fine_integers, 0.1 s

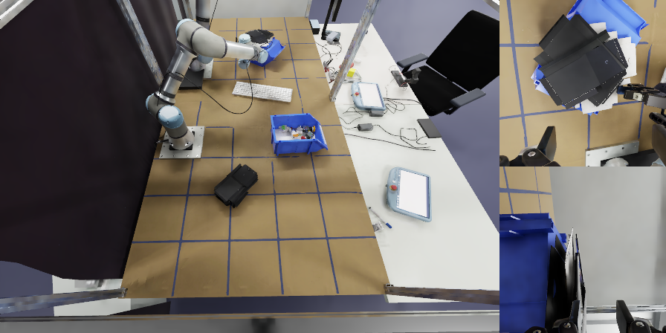R 438 442 188, 16 99 -2, 2 2 100, 36. L 498 598 420, -9 -27 -96, 4 -96 27, 87. Camera 421 -1131 1018, 0 49 -87, 100 -1 -1
43809,44186,18821,1926,21656,21231,3599,49789,59846,42014,28611,370,-1409,8706

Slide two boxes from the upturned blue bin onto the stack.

43910,44506,18823,1941,21678,21221,25,49789,59841,42017,28611,372,-1410,8704
